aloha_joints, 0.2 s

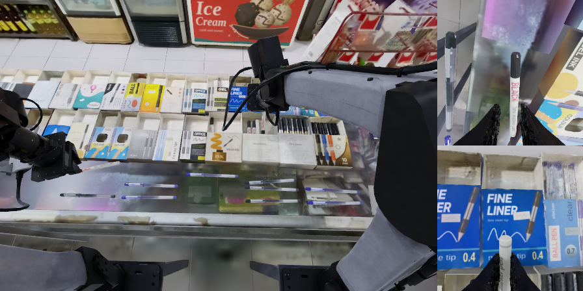R joints 20 112 73 -22 15 18, 450 -116 66, 53 -10 -84, -6 -100 8, 11. L joints 33 96 57 -49 5 -73, 246 370 48, 7 -6 -100, 96 26 6, 21. Camera 57 7 558, 45 1 -89, 2 -100 0
[0.574, 1.668, 0.997, -0.863, 0.091, -1.275, 0.23, 0.350, 1.950, 1.275, -0.378, 0.269, 0.308, 0.12]

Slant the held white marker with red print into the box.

[0.582, 1.745, 1.006, -0.808, 0.096, -1.269, 0.23, 0.351, 1.949, 1.269, -0.517, 0.221, 0.340, 0.01]
